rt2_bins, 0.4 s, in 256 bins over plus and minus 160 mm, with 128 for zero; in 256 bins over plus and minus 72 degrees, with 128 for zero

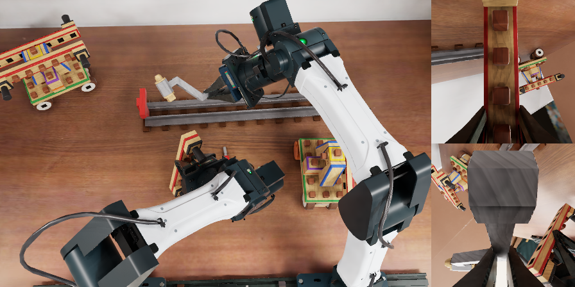R 383 32 262, 3 76 -65, -67 -47 -58, 11. L 267 92 162, 63 56 -54, -47 83 31, 31. Camera 31 29 898, 35 0 -94, -3 -100 -1

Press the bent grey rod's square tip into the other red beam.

0 104 181 61 127 143 140 255 128 128 128 128 128 128 255
